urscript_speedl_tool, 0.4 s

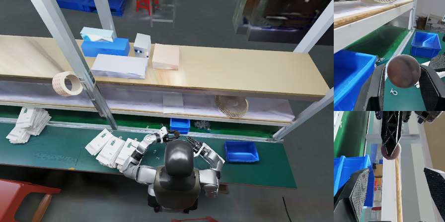R 128 922 410, -78 0 62, 0 -100 0, 62. L 77 925 449, 95 10 29, 29 -1 -96, 33. Camera 1125, 1 83 55, 100 -2 0

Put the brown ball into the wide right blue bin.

speedl(in_tool([0.004, -0.001, 0.089, -0.01, 0.00, 0.00]), a=5) # right
rq_move(63) # right
speedl(in_tool([0.000, -0.001, 0.000, 0.00, 0.00, 0.01]), a=5) # left
rq_move(177) # left
